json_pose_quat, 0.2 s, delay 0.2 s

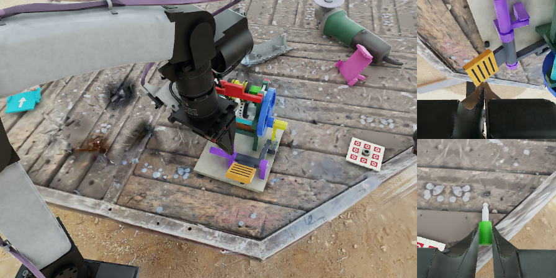R 369 -346 47, 90 -11 -43, -9 -99 6, 14. L 237 51 124, 5 -8 -100, 88 -47 8, 0. Camera -82 1 558, 61 15 -78, 15 -99 -8
{"right": {"position": [0.369, -0.346, 0.047], "rotation": [0.050, 0.844, -0.022, 0.533], "gripper": 0.014}, "left": {"position": [0.237, 0.051, 0.124], "rotation": [0.046, 0.859, 0.510, 0.000], "gripper": 0.000}}

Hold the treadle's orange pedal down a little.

{"right": {"position": [0.352, -0.261, 0.079], "rotation": [-0.075, 0.807, 0.216, 0.545], "gripper": 0.000}, "left": {"position": [0.224, 0.030, 0.100], "rotation": [-0.037, 0.882, 0.462, 0.080]}}
